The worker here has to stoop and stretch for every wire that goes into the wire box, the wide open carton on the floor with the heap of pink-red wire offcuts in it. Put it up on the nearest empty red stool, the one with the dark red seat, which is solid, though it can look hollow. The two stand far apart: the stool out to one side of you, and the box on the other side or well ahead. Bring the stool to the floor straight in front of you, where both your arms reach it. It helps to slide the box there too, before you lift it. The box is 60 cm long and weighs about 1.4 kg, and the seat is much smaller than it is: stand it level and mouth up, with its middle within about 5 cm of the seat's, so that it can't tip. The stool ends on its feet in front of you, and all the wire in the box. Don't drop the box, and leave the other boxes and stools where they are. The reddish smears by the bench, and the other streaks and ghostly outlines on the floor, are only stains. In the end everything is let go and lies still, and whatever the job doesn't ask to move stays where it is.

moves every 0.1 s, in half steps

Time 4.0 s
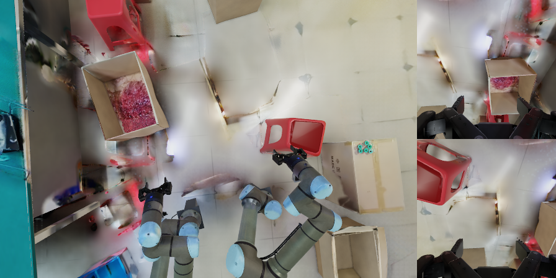C586 R608747249490587548403501478087 L449746209489587549403500477088

R510516494500496500500 L485512508
R519532491498492499500 L472524519
R536562481497486497500 L442546536
R546580477497482497500 L426560548
R558600470497476497500 L405576559500498500495
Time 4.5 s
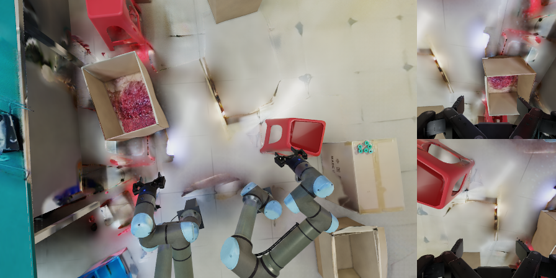C586 R614757246487588546405502470087 L440753215489587549403500477088

R562608470497474497500 L399582563500496500495
R565614466495472495500 L395586564500496500494
R565614466495474495500 L397586565
R568616465495472495500 L395586564
R568616465495472496500 L394586566500498500500
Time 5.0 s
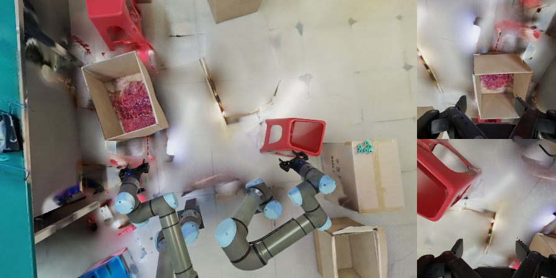C586 R630786238481590539414504448087 L414775231488587549403500475082

R570616465495472496500 L394582566
R567616467495474496500 L396582567
R567618467497474495500 L394582566500498500495
R567618467497472495500 L394582566500498500495
R567618467496474493495 L394584566500496500494
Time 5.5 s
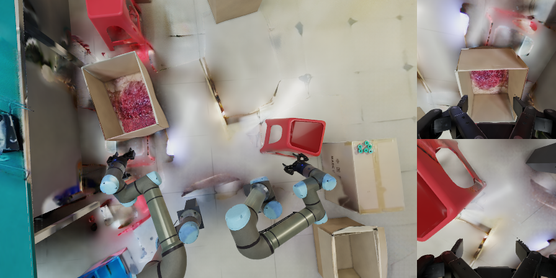C586 R646813230476592531428505431087 L390794246487587548404500473077

R565620466496474491495 L394584566
R563622468497476489494 L394584568
R562622470497474489500 L394584566
R562622471498476485500 L394584566500498500500
R560622471500476484500 L394584566
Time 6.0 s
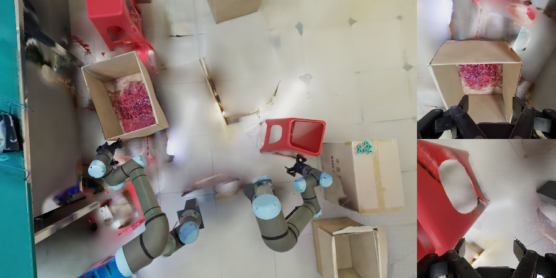C586 R661841223480595525444510418081 L366814262486587548404500472075

R558624470501478482500 L394584568500496500495
R557626472501478482500 L393586566500498500495
R555626474502478478500 L394586566500498500493
R554626476502478478500 L395586564
R550624477503480476500 L395586564
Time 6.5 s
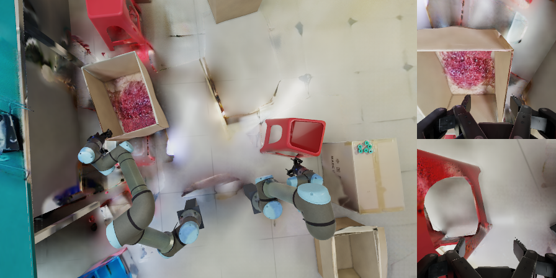C586 R674870217493597524462519410081 L342833277485587548405500470068

R550624478504480476500 L395586564500498500500
R543612479504482478500 L405578559
R540602482503484480500 L415572553
R530572488502488486500 L438552537500498500500
R523552492503492488500 L455538527
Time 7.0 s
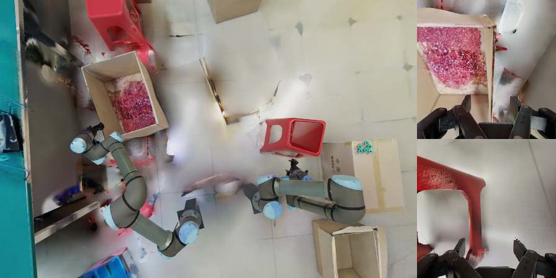C586 R683892213505596526477527406081 L323848289485587548405500469068

R512524495502496494500 L480518511
R505512497 L489510503
hold
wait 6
R501512513504500499500 L499514504
R501526525506500500500 L498528506
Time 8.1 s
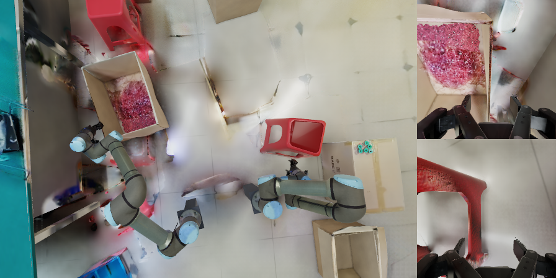C586 R684896214507596528479529407081 L321852290484587548405500469068

R504552547513500497500 L497550510500498500500
R504566559516502496500 L497564512500496500500
R504576561516502496500 L495572517
R503572555513500499500 L494570521
R505570543508500500500 L493562525
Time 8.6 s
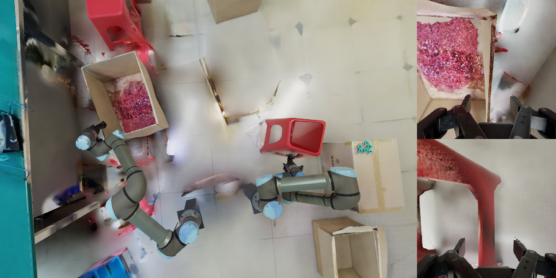C586 R686911226509592538479539410081 L319866294484587547406500467068

R504566537 L493558527
R503562528502500499500 L493550527
R502558523 L495548526
R501548519502500501460 L496540522498498499460
R502540517500500500460 L497534518498498499460
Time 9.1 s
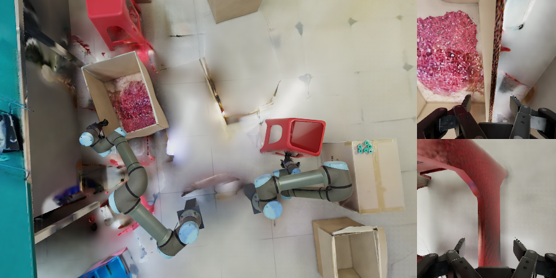C586 R687923232509591540479541411074 L317877299483587547406500466060

R500522508500500500460 L499518510500500500460
R499510502500500500460 L503508505500500500460
R498500499500500500460 L503500503500500500462
R498500499500500500460 L502500501500500500473
R498500499500500500472 L501498502500500500486
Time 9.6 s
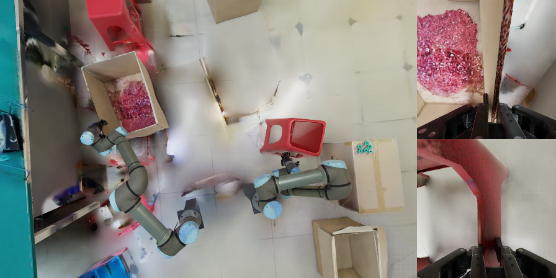C586 R687925233510591539480541411022 L317878300483587547406500466011

R498502499500500500478 L502498501500500500490
R498502499500500500478 L500498500500500500490
R498502499500500500478 L500498500500500500490
hold
hold
R498480499 L512486503499500504490
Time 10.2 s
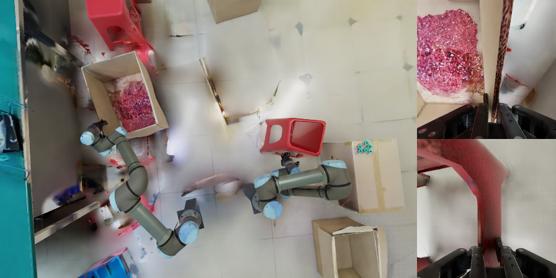C586 R687925233510591539480541411022 L317878300483587547406500466010

R496460499 L522472504498500508490
R466448518 L527474491498500506490
R436454536500498500490 L523486477
R400474555500494500490 L528496450
R387486562500494500490 L537496433
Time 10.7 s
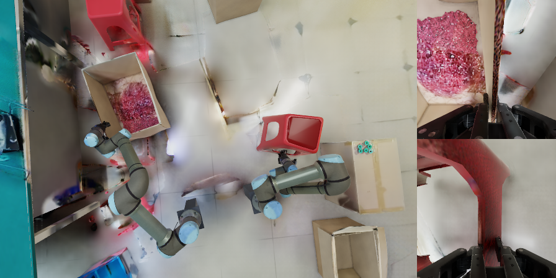C586 R677917238509592539480540411022 L323876296481587546406497466010

R374498567500494500490 L548494416
R374498567500494500490 L549494412
R374500565502494499490 L550494408
R376500567502494499490 L550496408
R376500567500494500490 L552496409
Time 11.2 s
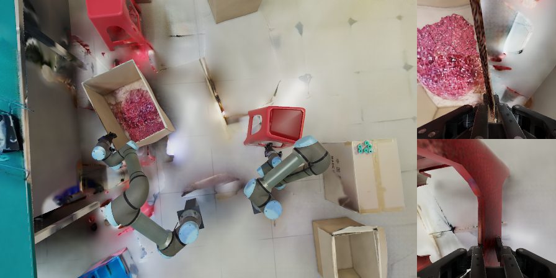C586 R644917254506592540485540410023 L336875274481587546406497466011

R377498568500494500490 L554496409
R377496563501494498490 L554496409
R373496560502494499490 L552496409
R368496551502492499490 L552496409
R365496544502492501490 L552496411
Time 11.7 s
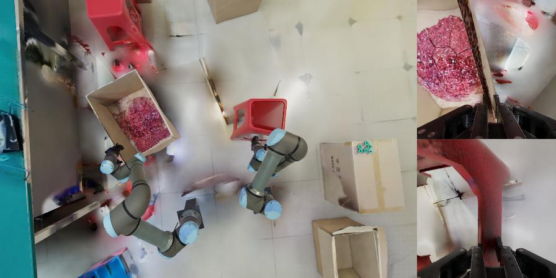C586 R618917266505592540489540409023 L347875255481587546406497466012

R363496530500492500490 L554496409
R364496525500494500490 L554494411
R364496510502494499490 L554494411
R363496501502492499490 L552496411
R362496489502492501490 L554496409
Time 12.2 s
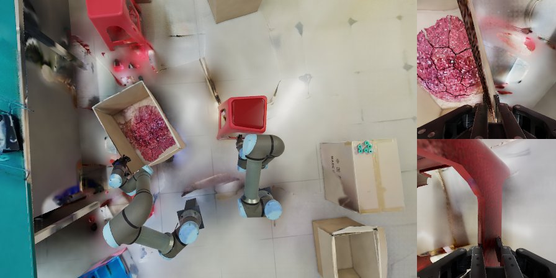C586 R583918269502592540496540408023 L361875231481587546406497466012

R362496482502492501490 L554496409
R364496475502492501490 L554496409
R365494471502492499490 L554496411
R365494469502492501490 L554496409
R365494469502492501490 L554496411
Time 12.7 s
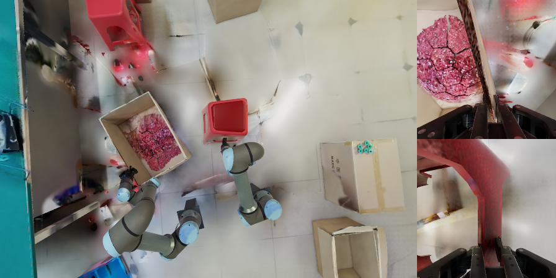C586 R551918262500592540501540408023 L374875210481587546406497466012

R381504473502492501490 L548498418
R396510479 L543498427
R437526489 L526506443
R469538493 L512514456503500497490
R496538501 L500514479
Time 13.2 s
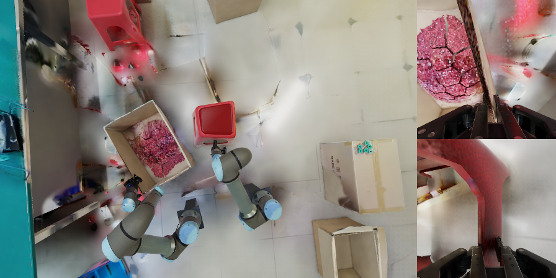C586 R535923258499592540504540409022 L380876196481587546406498466012

R497528503 L501508490
R499514504
R500500500
R500500500 L500500500
R504490493
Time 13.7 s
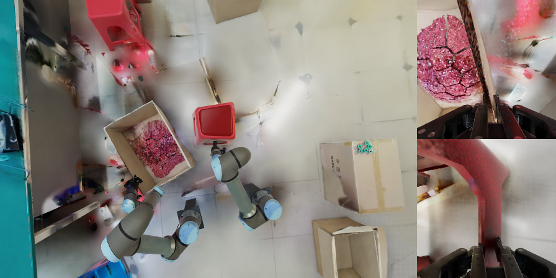C586 R535924257499591540504540409021 L381877195482587547406499466012

R499490502
R499490502
R499496504
R499496502
hold
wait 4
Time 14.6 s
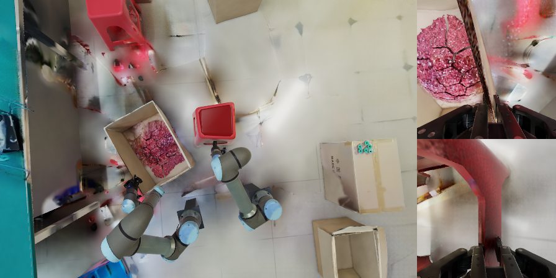C586 R535923257498591541504541409021 L380877195482586547406499466012

R498498499498500499540
R498496499498500499540
R501496498498500499540
R501498496498500499535
R501484488498500499523
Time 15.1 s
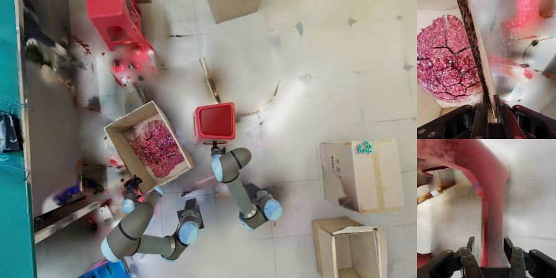C586 R534922257499591540504540409058 L380877195482586547406499466012

R502472484498500499511
R503440466
R504420455
R503400430
R503398416
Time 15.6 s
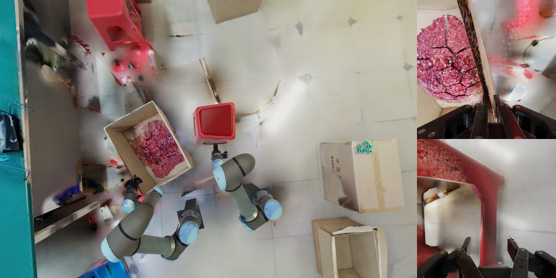C586 R535907250499592540504540409064 L380877195482586547406499466012

R479392417499504502500
R454388433498510506500
R419396469495516509500
R401404491495520511500
R385408512494522513500
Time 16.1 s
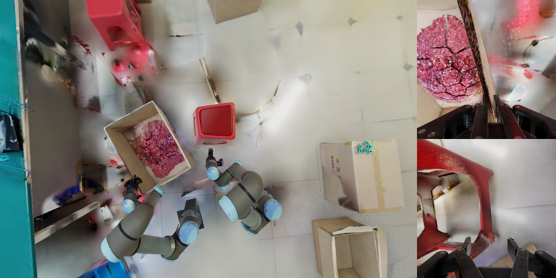C586 R522883238497592539494539408064 L380877195482586547406499466012

R385408512494524513500
R386410514494524513500
R385412512494524513500
R385412512496524513500
R385410512494522513500
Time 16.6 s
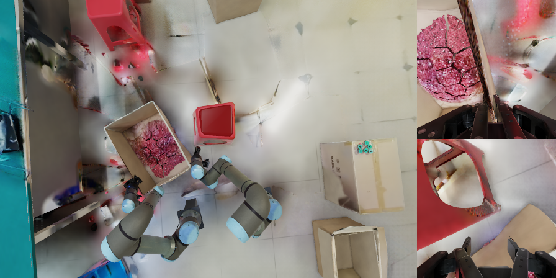C586 R495861241495593536472534410064 L380877195482586547406499466012

R384416522494526513500
R383422532494528515500
R384438553493534517500
R386452568493536519500
R396476591490540522500
